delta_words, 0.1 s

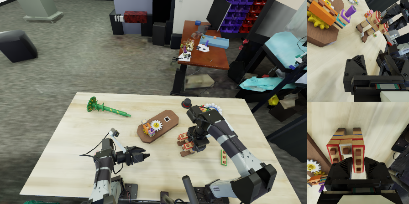R 235 712 268, 2 100 -3, 31 -4 -95, 31. L -31 730 236, 92 26 31, 39 -74 -55, 57. Camera 865, 2 78 63, 100 -2 0

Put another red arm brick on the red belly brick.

R left 2 down 3 away 4 tipaway 1 close 31 L right 0 tipaway 0 open 1
